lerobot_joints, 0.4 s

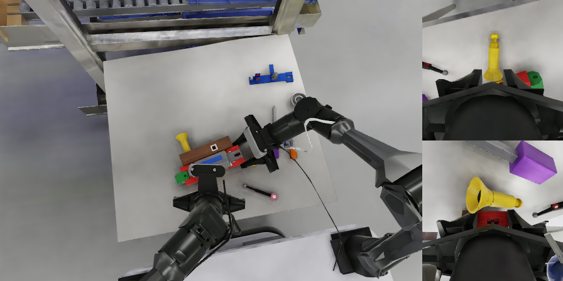R joints 16 113 -70 55 60 -116, 308 -34 22, -14 70 -70, -98 -19 1, 50. L joints -54 86 -56 13 52 -49, 211 72 59, 28 -9 -96, 22 97 -2, 31. Camera 161 84 750, 27 -6 -96, -19 -98 1
{"right_j1.pos": 16.3, "right_j2.pos": 113.3, "right_j3.pos": -69.9, "right_j4.pos": 55.1, "right_j5.pos": 60.2, "right_j6.pos": -115.5, "right_grip.pos": 59, "left_j1.pos": -54.4, "left_j2.pos": 86.2, "left_j3.pos": -56.2, "left_j4.pos": 13.2, "left_j5.pos": 52.1, "left_j6.pos": -48.9, "left_grip.pos": 36}

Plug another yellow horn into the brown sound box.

{"right_j1.pos": 16.3, "right_j2.pos": 113.3, "right_j3.pos": -69.9, "right_j4.pos": 55.0, "right_j5.pos": 60.3, "right_j6.pos": -115.4, "right_grip.pos": 9, "left_j1.pos": -54.9, "left_j2.pos": 88.3, "left_j3.pos": -54.0, "left_j4.pos": 14.0, "left_j5.pos": 49.5, "left_j6.pos": -49.1, "left_grip.pos": 36}
